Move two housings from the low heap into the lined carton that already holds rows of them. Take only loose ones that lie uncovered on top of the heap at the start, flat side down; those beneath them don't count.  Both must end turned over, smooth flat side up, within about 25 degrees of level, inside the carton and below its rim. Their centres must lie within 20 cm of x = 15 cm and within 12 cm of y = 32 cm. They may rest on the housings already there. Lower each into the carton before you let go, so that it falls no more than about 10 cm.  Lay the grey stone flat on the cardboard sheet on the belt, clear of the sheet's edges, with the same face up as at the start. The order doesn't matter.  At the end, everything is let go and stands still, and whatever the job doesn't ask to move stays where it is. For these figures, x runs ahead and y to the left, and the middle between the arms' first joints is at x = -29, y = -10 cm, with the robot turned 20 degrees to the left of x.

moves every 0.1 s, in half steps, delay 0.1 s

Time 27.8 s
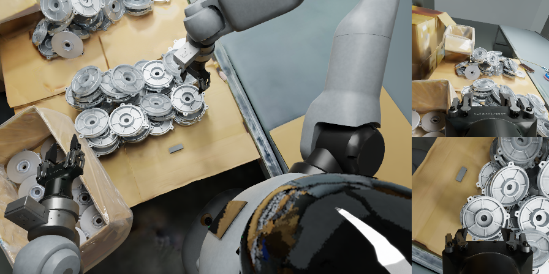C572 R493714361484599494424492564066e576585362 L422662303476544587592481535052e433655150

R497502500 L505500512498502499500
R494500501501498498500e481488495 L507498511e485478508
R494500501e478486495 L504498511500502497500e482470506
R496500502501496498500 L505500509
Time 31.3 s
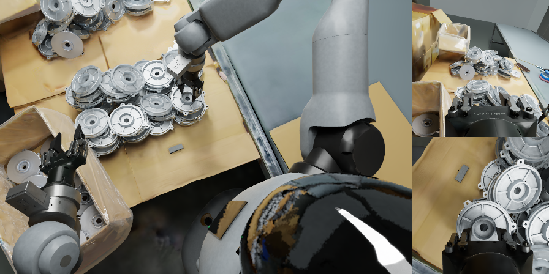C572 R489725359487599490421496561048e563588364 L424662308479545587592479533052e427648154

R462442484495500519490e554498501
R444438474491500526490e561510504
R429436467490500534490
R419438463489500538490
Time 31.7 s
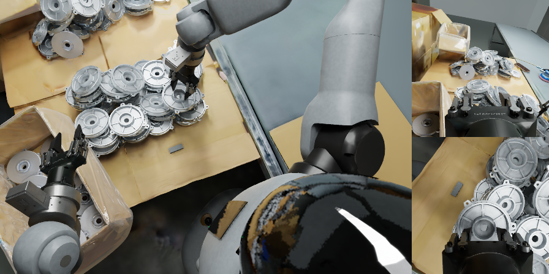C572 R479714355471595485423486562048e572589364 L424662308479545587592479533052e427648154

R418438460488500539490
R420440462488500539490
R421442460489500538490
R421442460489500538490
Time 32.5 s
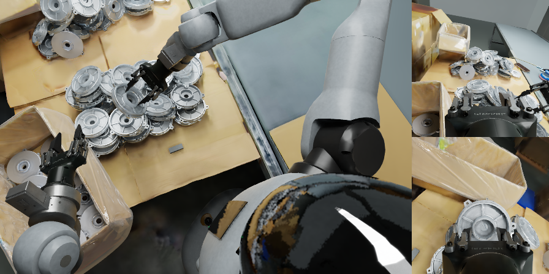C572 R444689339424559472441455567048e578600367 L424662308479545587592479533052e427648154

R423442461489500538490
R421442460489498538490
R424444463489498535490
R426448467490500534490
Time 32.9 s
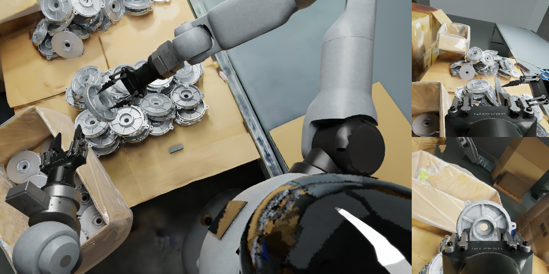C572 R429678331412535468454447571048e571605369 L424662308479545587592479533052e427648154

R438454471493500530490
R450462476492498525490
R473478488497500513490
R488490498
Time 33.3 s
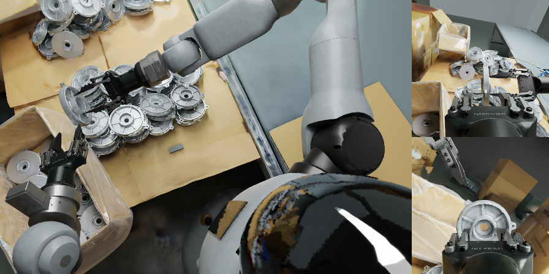C572 R421672328408522467461444573048e565608370 L424662308479545587592479533052e427648154

R497492500
R497492497
R498492499
R498492499e504508501
R498492499
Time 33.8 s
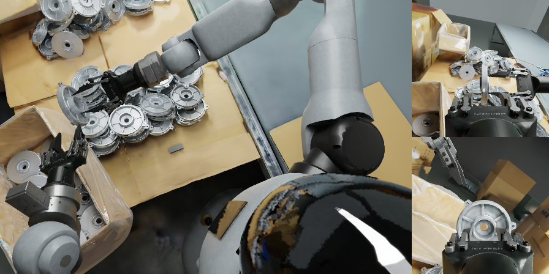C572 R421672328408522467461443572048e565609370 L424662308479545587592479533052e427648154

R500492500
R500494500
R500494500
R498494499
R498492499
R498492499
R498492499 L498506509499500502495
R498492499 L495512519499500502495
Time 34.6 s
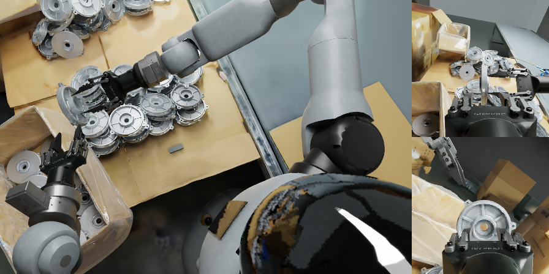C572 R421673328408522468461443573048e565610370 L424662308479545587592479534050e427649155

R498492499 L494516529499502502493
R500494500 L490518531499500502495e484496528
L492512522e484482516
L495510519500500503493
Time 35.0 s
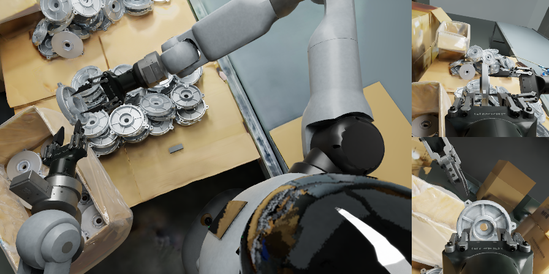C572 R420672327408521467461443573048e565610370 L422666313478546586592480534043e424650160

L495510519500502503494
L499510520
L497508516
L501504511e489480507
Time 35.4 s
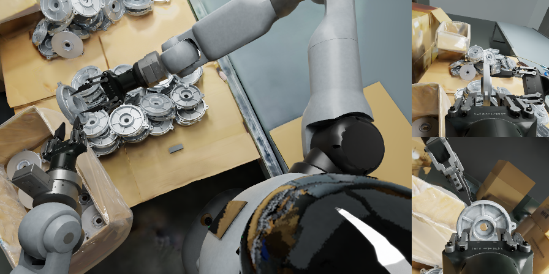C572 R420672328408521467461443573048e565610370 L422668317478546586592481533039e423649162

L498502512e489476507
L497504510
L498508514
L503504513
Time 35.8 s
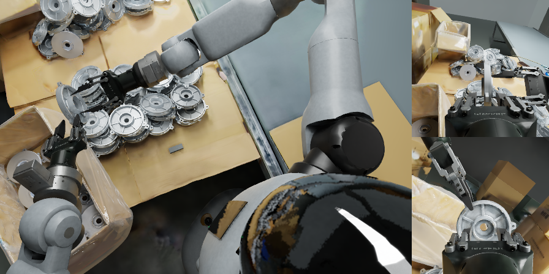C572 R420672328408521467461443573048e565610370 L421669318478546586592481533039e422647163

L501500508500500500468e493484505
L501500506500500500468e493480502
L500500500500500500478
L500502500500500500491
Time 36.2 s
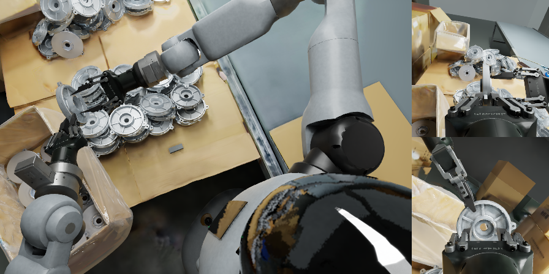C572 R421672328408521467461443573048e565610370 L421668319478545586592481533016e421646165

L500502500500500500491
L500502500500500500491
R500500500500500500517
R500500500500500500517
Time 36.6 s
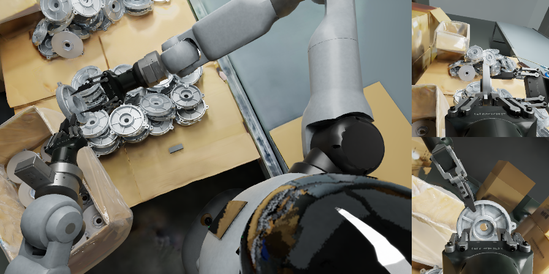C572 R420671327408521467461443573050e565609370 L421669319478546586592481533016e421646164

R500502500498500499514
R502506501 L500496500
R502506501 L500496500
R502506501 L502496501
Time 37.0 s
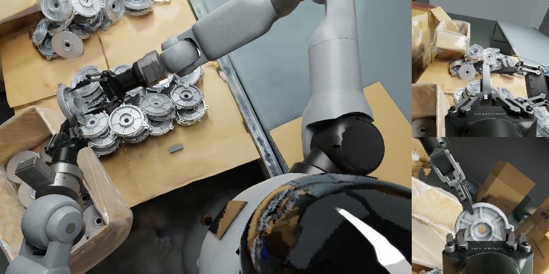C572 R420671327408521467461443573064e566609370 L421669319478546586592481534016e421645164

R500506503 L502496501
R513504506503500490500 L488496495498504509490
R525502511507500480500 L474498491494506513490
R534498515509500474500 L453498484492508519490
R541502516511500468500 L446498481491510524490
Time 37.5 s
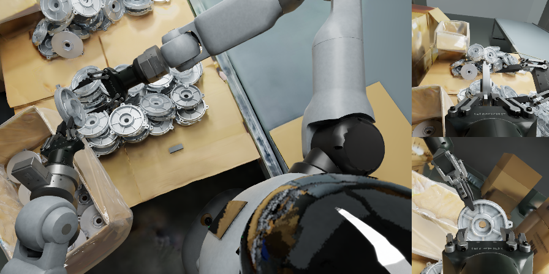C572 R424671329411533468454446571064e569605369 L417670317479548585595490529016e421643162

R534512515511502468500 L441500477488508524490e500462482
R524520512509502471500 L443502478488508524490e499460486
R519536508509500471500 L443500478488510527490
R515540510509500471500 L441504477487510525490
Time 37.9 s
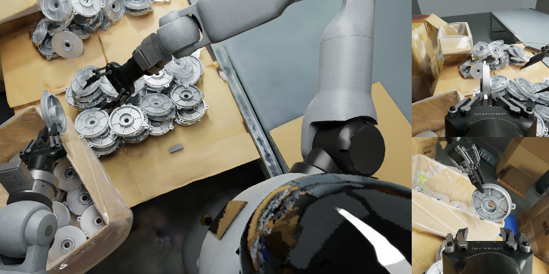C572 R430676331422556472442454567064e569596367 L405671312476552582597512521016e421637159

R514542512509500471500 L443504478488508524490
R514542512509500471500 L440506478489508525490
R513542513510502469500 L443510478488510524490e501470490
R511542515512502471500 L443510478488508524490e501470493
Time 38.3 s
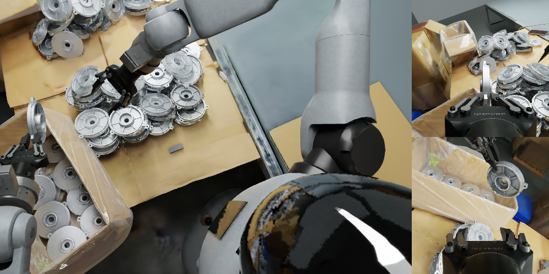C572 R433683333436573476433463565064e562591365 L394673307472554579595530512016e422633156

R511542512510500472500e451484490 L443508478488508527490
R513546513509502471500e449488489 L446514478488510524490
R511544512509502471500 L446516478488510524490
R511542509509500471500 L443518478489508525490
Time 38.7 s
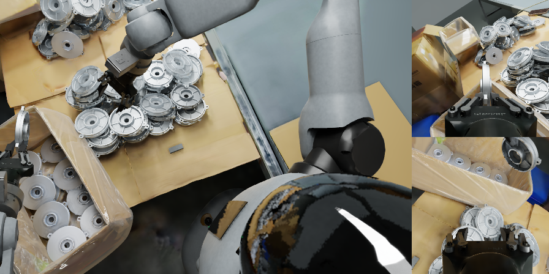C572 R435690334450584480428471563064e553588362 L384676303469556577589545503016e422630155

R511544512510502469500 L447520479488510524490
R510546513510502469500 L449522480488510524490
R509542511509500474500 L447524482489508525490
R508536512508502478500 L453532481488508524490
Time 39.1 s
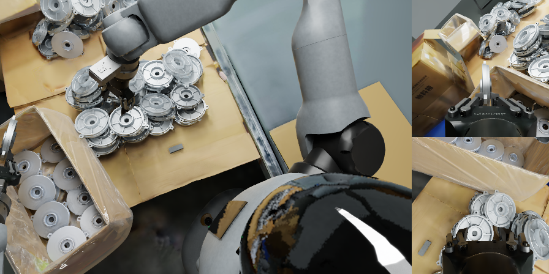C572 R437698335467593486423482561064e540584358 L374681299464556575579560492016e422629155

R508530509505502481500e447480466 L457536482488510524490
R506524508504502485500e453478466 L457534482488510524490
R505520512506500487500 L463540485487510525490
R507520511505500488500 L466546487487510525490
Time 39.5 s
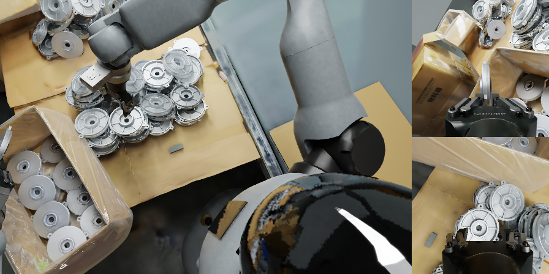C572 R438702336477597489422489561064e531582352 L365689295459556572566572481016e422629155

R506520508505502488500 L474550494488510524490
R508520506505502488500e467496477 L474550494488510524490
R503516505503502490500e470494477 L481552495488510524490
R504514508504500493500 L484550497489510522490
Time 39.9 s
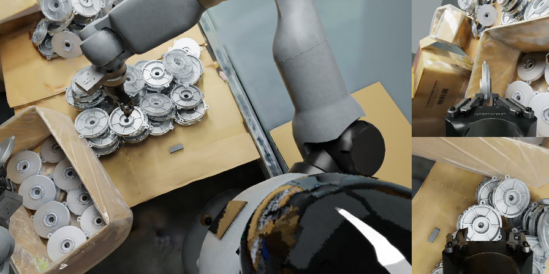C572 R439705336484598491421493561064e526582349 L360699293455555570551580469016e421630157

R504510508 L493532499494508513490
R506510505502502494500 L494526501495506512490
R506510505502502494500 L493524502493504515490
R505510504 L497528503493504512490
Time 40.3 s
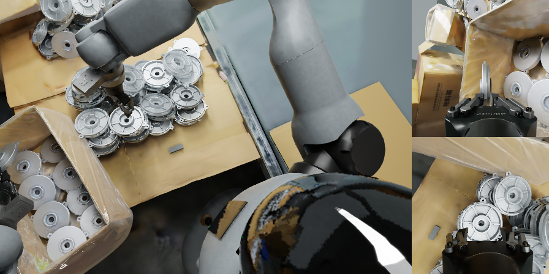C572 R439706337487599492421494561064e523581347 L359706292452555569542583463016e421632158

R506510505501500496500 L499520504497506510490
R505508504e488498490 L496510502499504507490
R503508505 L497510503498502506490
R503506505501502496500 L498506506498502506490
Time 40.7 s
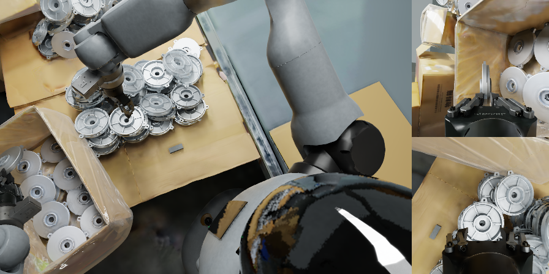C572 R440707336488599492421495561064e522581346 L358710292451554569537584460016e420633160

R502506507 L501508506498502506490
R502506504 L497508503499502507490
R505508504501500496500 L499508504499504507490
R505508504 L499510504498504506490
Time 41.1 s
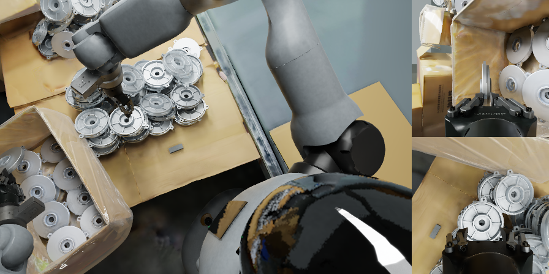C572 R439707337490599492421496561064e521581346 L358712292451554569533584458016e420633160

R503508505 L499504504
R506506505 L501500506
R505506504 L499496504
R503504503 L499496504
